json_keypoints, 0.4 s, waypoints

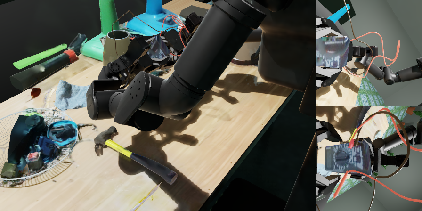R 405 10 229, 20 94 -26, 82 -1 58, 83. L 371 17 277, -9 -100 3, -82 5 -57, 70. Camera -204 769 766, 49 -63 -61, -79 -61 1
{"right": {"points": [380.3, -103.6, 260.8, 362.6, 10.2, 199.5, 446.6, 8.8, 258.6]}, "left": {"points": [381.2, 136.8, 273.4, 333.8, 19.8, 251.3, 408.1, 14.8, 302.3]}}

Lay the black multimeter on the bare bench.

{"right": {"points": [381.1, -97.4, 259.7, 363.9, 16.4, 198.4, 447.5, 14.8, 257.3]}, "left": {"points": [381.0, 136.7, 273.3, 350.6, 18.5, 262.9, 391.2, 15.8, 290.7]}}
